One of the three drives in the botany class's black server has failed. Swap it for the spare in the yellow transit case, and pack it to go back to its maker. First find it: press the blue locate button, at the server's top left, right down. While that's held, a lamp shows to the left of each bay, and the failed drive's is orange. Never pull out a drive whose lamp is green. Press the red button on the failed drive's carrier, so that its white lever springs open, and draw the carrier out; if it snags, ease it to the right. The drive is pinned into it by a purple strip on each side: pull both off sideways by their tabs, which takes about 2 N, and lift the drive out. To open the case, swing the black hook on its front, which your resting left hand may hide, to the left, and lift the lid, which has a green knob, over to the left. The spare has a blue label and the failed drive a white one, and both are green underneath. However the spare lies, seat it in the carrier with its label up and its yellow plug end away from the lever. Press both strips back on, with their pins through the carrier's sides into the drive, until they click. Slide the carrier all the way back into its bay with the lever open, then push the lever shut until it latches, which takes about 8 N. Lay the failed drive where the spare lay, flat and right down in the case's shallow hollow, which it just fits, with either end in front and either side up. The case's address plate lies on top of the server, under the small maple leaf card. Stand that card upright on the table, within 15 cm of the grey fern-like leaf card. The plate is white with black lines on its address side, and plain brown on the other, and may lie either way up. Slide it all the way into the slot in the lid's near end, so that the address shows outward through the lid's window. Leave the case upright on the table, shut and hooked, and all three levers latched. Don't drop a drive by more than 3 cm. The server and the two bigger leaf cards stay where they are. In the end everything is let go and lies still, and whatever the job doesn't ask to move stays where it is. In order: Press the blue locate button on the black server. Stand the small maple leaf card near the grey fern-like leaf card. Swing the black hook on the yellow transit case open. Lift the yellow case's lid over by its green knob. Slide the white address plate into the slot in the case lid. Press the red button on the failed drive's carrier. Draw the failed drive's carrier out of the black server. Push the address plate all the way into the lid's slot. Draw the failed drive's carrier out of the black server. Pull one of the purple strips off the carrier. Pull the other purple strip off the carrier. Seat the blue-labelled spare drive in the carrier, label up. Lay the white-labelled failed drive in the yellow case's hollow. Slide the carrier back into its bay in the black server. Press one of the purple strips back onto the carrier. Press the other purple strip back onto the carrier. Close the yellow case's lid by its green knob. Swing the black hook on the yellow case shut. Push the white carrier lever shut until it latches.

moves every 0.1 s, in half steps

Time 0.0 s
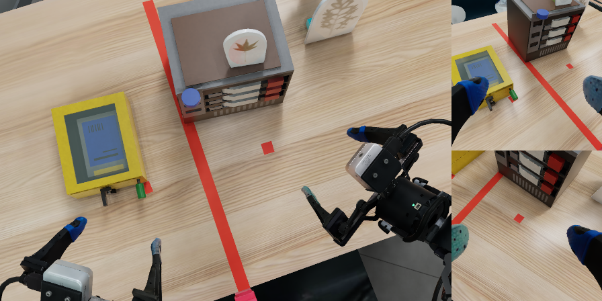C577 R537664288437554555563494578093e587615209 L471650262524533591597493477092e465617166

L511502528492506505480
L523504555483512511479
L526492569489512513489
L526492569489512513478
L527496572485514512479
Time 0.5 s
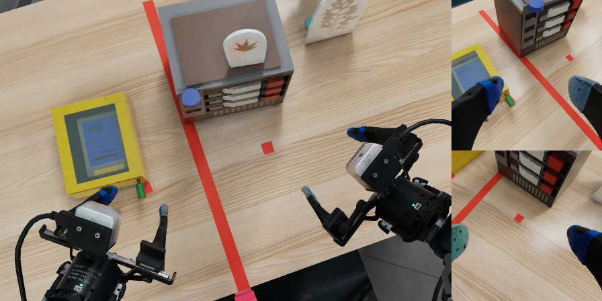C577 R537664288437554555563494578093e587615209 L477652273529550582595497468059e461626178

L525494571488514510489
L523496570487512512478
L525498571484512514479
L524496568485512512488
L523498570485512512478
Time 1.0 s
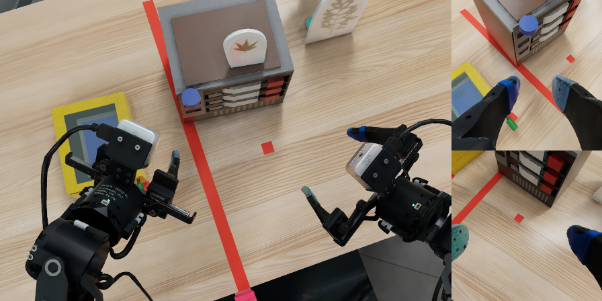C577 R537664288437554555563494578093e587615209 L483653289532565569591501458027e459634203

L525500573483512511479
L524500568483510511489
L521506561488508510488
L518512551491508507489
L513516541491506507500
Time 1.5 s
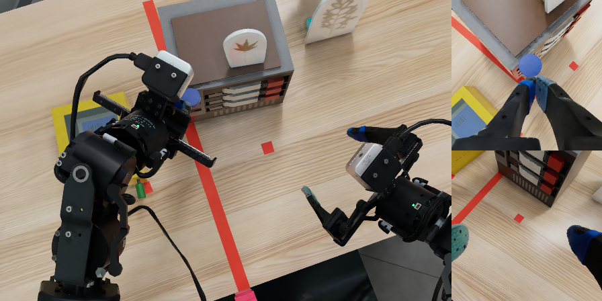C577 R537664288437554555563494578093e587615209 L489655303532575558587501451000e462632223

L505510527494504506500
L503512516
L500520511e487494506
L503520510e486494503
L494518504
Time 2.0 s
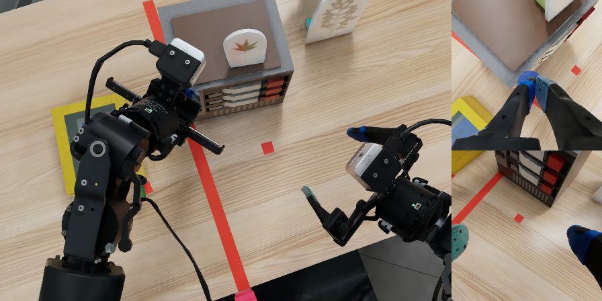C577 R537664288437554555563494578093e587615209 L492658307533576557586502448000e462631228

L491518501
L491518501
L490522498
L490524498
L491520497
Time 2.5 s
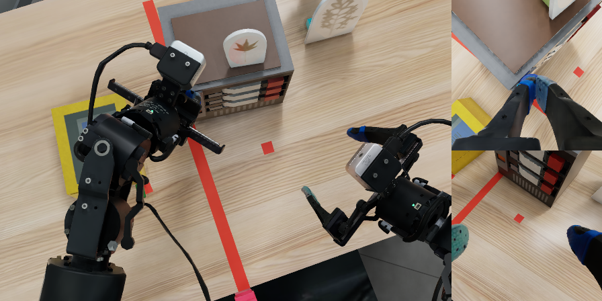C577 R537664288437554555563494578093e587615209 L492661308533575557586501449000e462631228

L491514497
L491512497
L491512497
L491510497e488498498
L491510497e488498498
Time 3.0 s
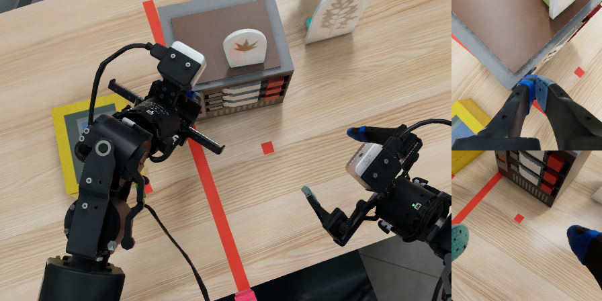C577 R537664288437554555563494578093e587615209 L492661308533575558586502449000e461630228

L491510495
L491510495
L491510495
L491508495
L493508495
L493508495
L493508495
L492508497
L492508497
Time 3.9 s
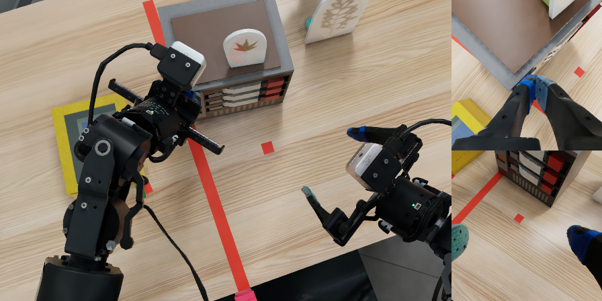C577 R537664288437554555563494578093e587615209 L492661308533575558586502448000e461630227

L493508495
L493508495
L493508495
L489484490499496502514
L485460484499494502505
L477472468504486499500
L475490463512480496500
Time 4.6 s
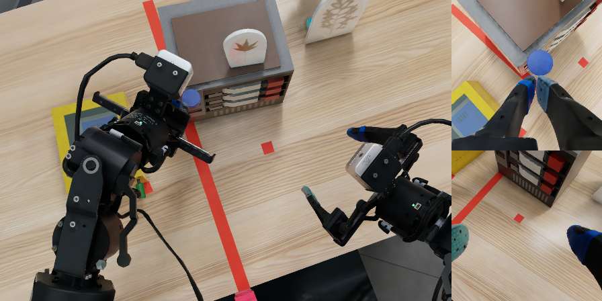C577 R537664288437554555563494578093e587615209 L486660302525578557590504456001e459631223

Re512492509 L482504468510484495506
R487490512499512502500e501504504 L488498474513484492510
R472484519499522502500 L484496473518478492509
R465476521501520504500 L479506469515480495500
R465472526502520505500 L482506468515480495506
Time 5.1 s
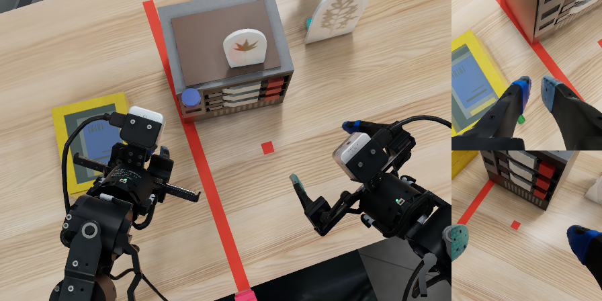C577 R534662291445555563573494568093e584618209 L478668290513576563596505473012e458633206

R466474530501526504500 L477504468517476493506
R465474526502522505500 L479504469515480493500
R465472526502522505500 L479506469513480494506
R466474528501524504500 L473506469517476495505
R465474526502520507500 L476506472515478495500
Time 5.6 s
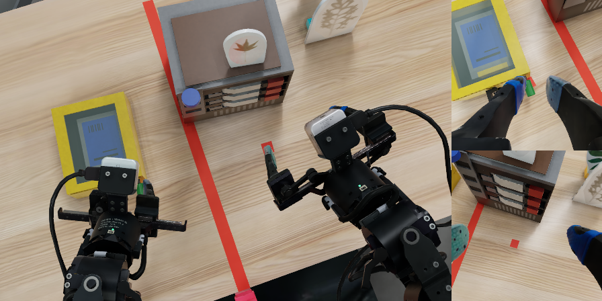C577 R527657298459554573586496551093e573626211 L470676278500573569600505494021e459632191

R467474526502522505500 L475508470515478495506
R464474528501526504500 L469506469517474495506
R463472525502522507500 L470508470512476496500
R466474524502520507500e470522536 L474510473512478496506
R473480522501518504500e480518544 L473506480514480497506
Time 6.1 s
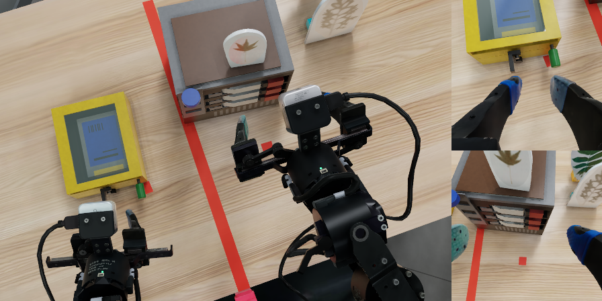C577 R521651303473553580595499532093e562633216 L462682268487569571599505513030e462629181

R474484520501514503500 L477506481512480496500
R479488516500512500500 L483498489514484497500
R485494507499508502500e498506529 L495490502512490496500
R487496512e507506532 L495492513510492497500
R489500517500502500500 L496492524512492496500
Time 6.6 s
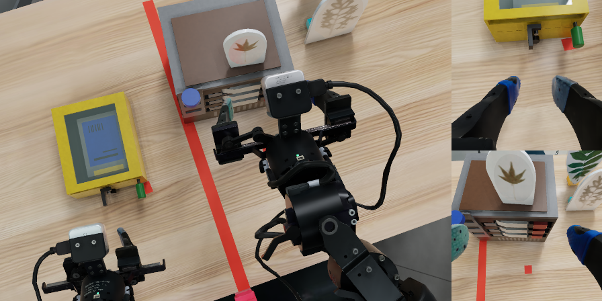C577 R517649307480553583597499524093e559635223 L458686262481569570598505521032e464627177

R489500517500504500500 L493494525512492496500
R491500514500504500500 L494488528514494497500
R491500514500504500500 L497488526514494497500
R491500514 L497488525514494497500
R489500513499504502500e496502522 L497488526512494496500
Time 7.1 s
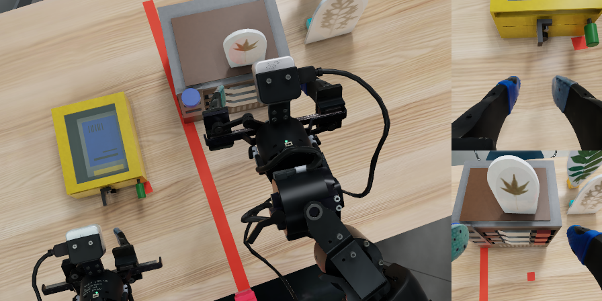C577 R515649310482553583598500521093e556636227 L456689263478568570597505525032e465628179

R492500510e501502520 L497486526511496498500
R496500505 L501480528513496498500
L504478525512498496500
L504478525512498496500
L504476525511498498500
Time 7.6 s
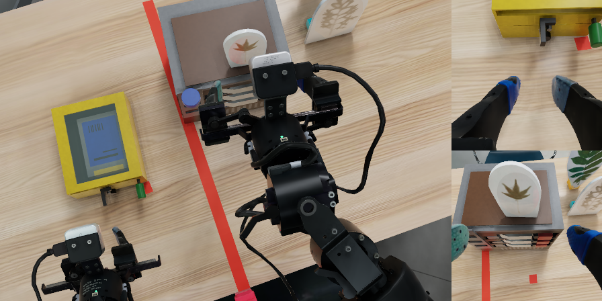C577 R515649311483553583598500520093e556636229 L456690263478568570596505526032e465629179

L504476525511498498500
L502482518510498497500
L500490511507498498500
L502494507
L503498503
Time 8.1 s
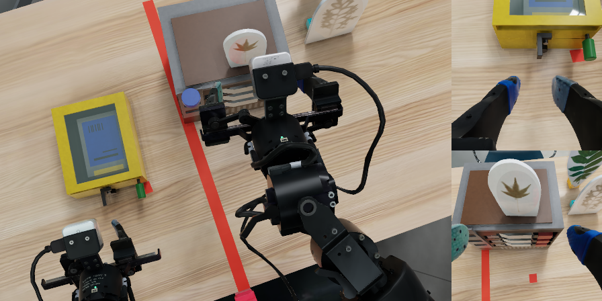C577 R515649311483553583598500520093e555636230 L456688266478565573596502527032e466629180

hold
hold
R491504524500502500500 L496496516
R485510548502504501500 L495494530
R483512560 L494506534
R484514560 L494520528
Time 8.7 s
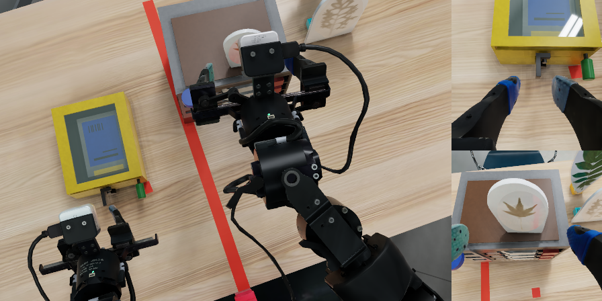C577 R512652319484553583598500519093e552636235 L455687271477564574596502528032e465631184

R491508537500502500460 L494528523
R499502515500502500460 L493526525
R501500503500500500466e507498509 L487518512
R502500501500500500485e509498510 L480512497
R502498501501500498489 L477510492
